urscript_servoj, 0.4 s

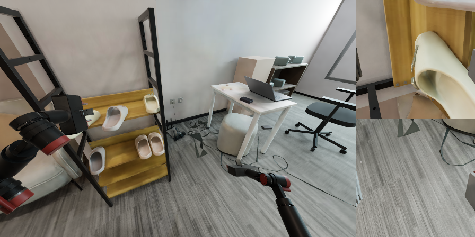R joints 112 -79 -87 -75 16 53 -8, 597 -384 546, 71 1 -71, 0 -100 -2, 70. L joints -138 -63 138 -131 3 111 32, 597 415 986, 87 24 -42, -41 -11 -91, 70. Torso joints 353. Base. Camera 102 -3 1270, 83 -1 -55, -2 -100 -1
servoj([1.9498, -1.3732, -1.5139, -1.3130, 0.2742, 0.9252, -0.1317]) # right
rq_move(0) # right
servoj([-2.4134, -1.0955, 2.4055, -2.2839, 0.0556, 1.9396, 0.5537]) # left
rq_move(0) # left
set_torso([0.353])
set_base([0.000, 0.000, 0.0000])

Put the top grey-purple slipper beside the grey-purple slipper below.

set_base([0.019, -0.005, -0.0365])
